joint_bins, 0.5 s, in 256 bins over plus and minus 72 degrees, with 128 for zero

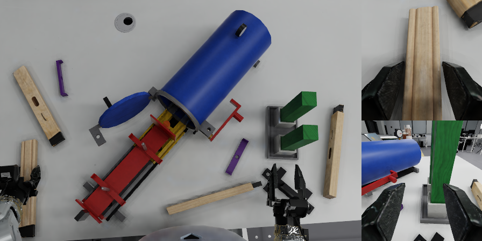R joints 58 -27 9 -25 20 -35 -7, 173 -215 127, 100 -8 -1, -8 -100 0, 43. L joints 25 50 19 10 -38 27 -25, 204 387 15, 70 3 -71, 5 -100 0, 43. Camera 123 12 839, 23 -1 -97, -4 -100 0

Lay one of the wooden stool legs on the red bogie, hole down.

128 128 128 128 128 128 128 135 131 127 129 127 128 127 128 126
